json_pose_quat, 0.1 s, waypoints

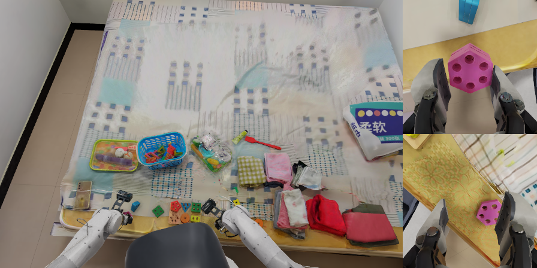R 307 -150 66, 20 20 -96, 70 -71 0, 58. L 341 303 82, 26 -8 -96, -34 -94 -1, 50. Camera 55 -38 1428, 47 -3 -88, -6 -100 0
{"right": {"position": [0.307, -0.150, 0.066], "rotation": [0.055, -0.916, -0.376, -0.131], "gripper": 0.058}, "left": {"position": [0.341, 0.303, 0.082], "rotation": [0.019, 0.976, -0.171, 0.136], "gripper": 0.050}}

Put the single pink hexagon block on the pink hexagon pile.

{"right": {"position": [0.294, -0.206, 0.049], "rotation": [0.036, -0.961, -0.238, -0.133], "gripper": 0.059}, "left": {"position": [0.338, 0.176, 0.099], "rotation": [0.033, 0.959, -0.248, 0.135], "gripper": 0.044}}
